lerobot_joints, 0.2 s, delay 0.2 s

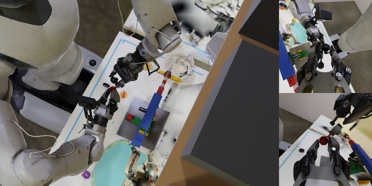R joints 15 -56 -68 -99 -44 10 -66, 277 -32 225, -11 99 2, 91 10 40, 28. L joints -53 -95 80 -100 19 -44 64, 286 -4 316, -45 -69 -56, -89 41 21, 28. Camera 508 -254 1199, -13 26 -96, 90 44 0
{"right_j1.pos": 14.5, "right_j2.pos": -55.8, "right_j3.pos": -68.4, "right_j4.pos": -99.5, "right_j5.pos": -44.5, "right_j6.pos": 9.5, "right_j7.pos": -66.2, "right_grip.pos": 23, "left_j1.pos": -53.3, "left_j2.pos": -95.4, "left_j3.pos": 79.6, "left_j4.pos": -100.3, "left_j5.pos": 19.5, "left_j6.pos": -43.7, "left_j7.pos": 63.8, "left_grip.pos": 23}

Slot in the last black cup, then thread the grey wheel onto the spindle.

{"right_j1.pos": 14.5, "right_j2.pos": -55.8, "right_j3.pos": -68.4, "right_j4.pos": -99.5, "right_j5.pos": -44.5, "right_j6.pos": 9.5, "right_j7.pos": -66.2, "right_grip.pos": 0, "left_j1.pos": -51.9, "left_j2.pos": -93.6, "left_j3.pos": 79.1, "left_j4.pos": -98.9, "left_j5.pos": 23.6, "left_j6.pos": -41.6, "left_j7.pos": 66.0, "left_grip.pos": 0}
